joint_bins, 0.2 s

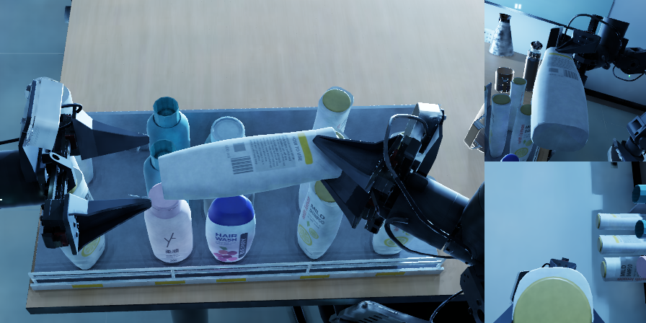R joints 11 68 52 18 -45 90, 339 -109 339, 55 83 -2, -1 -1 -100, 36. L joints -11 83 65 12 74 -6, 318 81 341, 11 -99 -1, -97 -11 22, 84. Camera 5 1 872, 52 -4 -85, -1 -100 4

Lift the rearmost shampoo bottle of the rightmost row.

128 128 128 128 128 128 0 121 126 123 137 117 133 254
